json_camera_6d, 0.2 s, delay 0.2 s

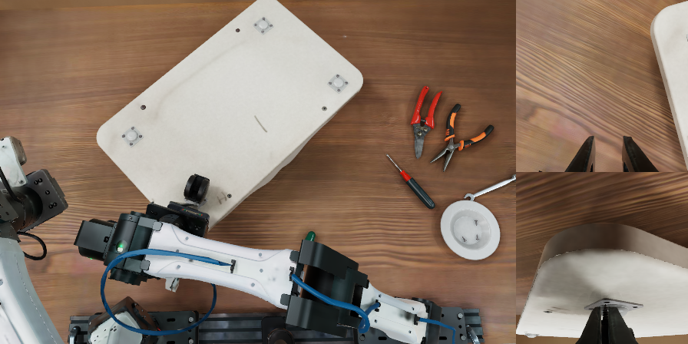R -119 70 786, 20 -27 94, -95 -30 12, 5. L -331 38 688, -8 -10 99, 88 -47 2, 17. Camera 909, -1 -30 -95
{"right": {"position": [-0.119, 0.070, 0.786], "rotation": [-0.248, 0.916, 0.315, -0.948, -0.297, 0.118], "gripper": 0.005}, "left": {"position": [-0.331, 0.038, 0.688], "rotation": [-0.466, -0.875, -0.128, 0.881, -0.472, 0.023], "gripper": 0.017}}

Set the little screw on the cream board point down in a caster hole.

{"right": {"position": [-0.119, 0.073, 0.792], "rotation": [-0.242, 0.920, 0.309, -0.947, -0.293, 0.129], "gripper": 0.000}, "left": {"position": [-0.332, 0.038, 0.688], "rotation": [-0.467, -0.875, -0.127, 0.880, -0.474, 0.023], "gripper": 0.016}}
